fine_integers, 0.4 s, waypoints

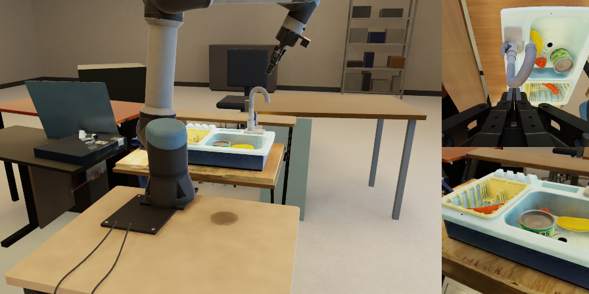R 431 -235 305, 1 46 -89, -100 1 0, 1. Camera -908 -399 456, 92 24 -32, 25 -97 0
43098,-23519,30506,-19465,19653,4664,127

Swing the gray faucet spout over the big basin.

43333,-24457,27153,-19480,19646,4661,0
